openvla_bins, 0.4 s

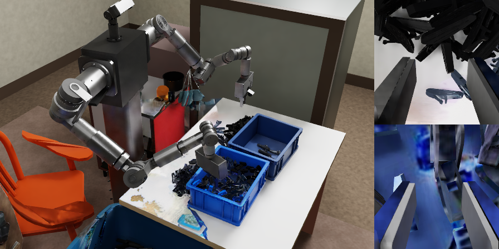R 117 256 1802, 13 82 56, 62 37 -69, 25. L 297 -114 2201, 1 83 56, -46 50 -73, 28. Camera 1332, 0 -83 -56

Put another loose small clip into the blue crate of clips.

115 82 107 128 135 126 73 128 128 128 128 128 128 93
